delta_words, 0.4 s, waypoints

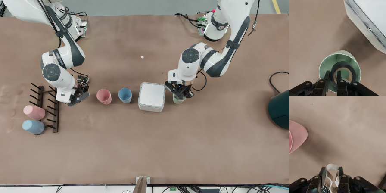R -390 948 361, -3 99 10, -83 3 -55, 26. L 206 946 359, 9 99 -11, -65 14 75, 14. Camera 1054, -2 94 35, 100 2 0

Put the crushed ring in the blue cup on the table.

R right 26 up 61 away 3 tipnear 4 ccw 11 tipright 10 close 26 L left 5 down 21 near 3 tipaway 0 close 13
